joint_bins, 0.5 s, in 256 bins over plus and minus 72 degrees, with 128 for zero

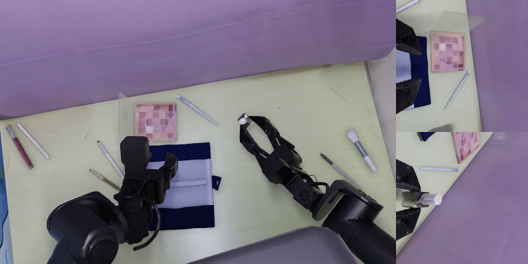R joints 17 -23 28 -80 9 -13 -12, 366 -147 71, 86 31 -40, 46 -80 38, 26. L joints 6 35 -30 -124 62 50 43, 328 86 137, 51 -24 -83, -28 -95 11, 38. Camera 177 30 1127, 18 -5 -98, -24 -97 0

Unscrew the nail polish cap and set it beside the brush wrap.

125 129 136 124 140 135 128 0 116 119 123 132 136 143 132 105
